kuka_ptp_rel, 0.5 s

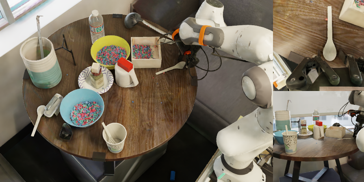R joints -33 -12 0 -140 19 127 78, 409 -199 19, 13 23 -96, 85 -53 -1, 54. Camera -8 696 1284, 33 -43 -84, -79 -61 1

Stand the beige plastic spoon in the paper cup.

PTP_REL {A1 -0.22, A2 -0.20, A3 0.11, A4 0.48, A5 0.04, A6 -0.93, A7 -0.07}
GRIP(0.5)
